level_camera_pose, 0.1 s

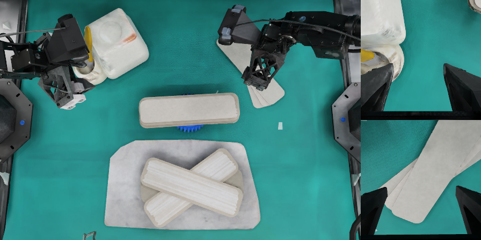R 184 732 280, -7 100 3, 40 0 91, 70. L -209 669 236, 43 88 18, 40 -1 -92, 50. Camera 811, 0 98 20, 100 0 0
R546683320493600503540500591070 L448667309543588518540499408050

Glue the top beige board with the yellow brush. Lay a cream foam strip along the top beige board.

R544683326495600503552500585070 L443667315545586525549500413050
